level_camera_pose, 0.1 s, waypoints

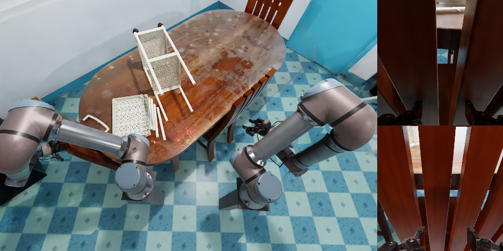R 410 1061 573, -59 50 63, 73 1 68, 64. L -707 1116 466, 61 58 54, 66 0 -75, 64. Camera 1021, 1 89 46, 100 -2 0
R603765393441550563573501568064 L323779366561558554566500425064

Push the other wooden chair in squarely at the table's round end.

R602765393441550563573501568063 L324779367560558555567500426063
